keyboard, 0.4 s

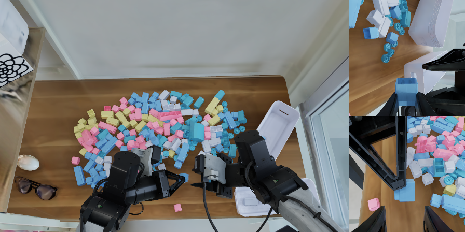R 52 724 138, -82 57 5, 7 1 100, 36. L 3 730 133, 79 54 29, 57 -82 -2, 18. Camera 865, -1 92 40, 100 1 0

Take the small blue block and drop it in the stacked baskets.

R> a9 f10 w2 q1 L> x13
